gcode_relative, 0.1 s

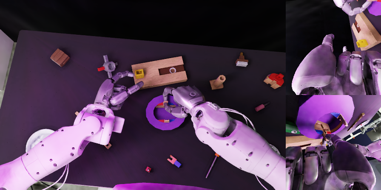R 454 -6 69, 0 51 -86, -100 -7 -4, 5, tips -40 -88 193, -39 -100 193, -24 -78 97, -4 -79 90, 16 -86 80. L 489 101 166, 48 -85 -23, 58 50 -64, 59, tips -51 67 197, -50 137 198, -24 82 99, -5 83 92, 16 87 82. Camera 238 50 953, 26 3 -97, 11 -99 0

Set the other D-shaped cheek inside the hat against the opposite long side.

T1 G91 G1 X0.7 Y-0.3 Z-0.1 A0.0 B0.0 C0.0 S17.0
T2 G91 G1 X0.0 Y0.0 Z0.0 A0.0 B0.0 C0.0 S61.2
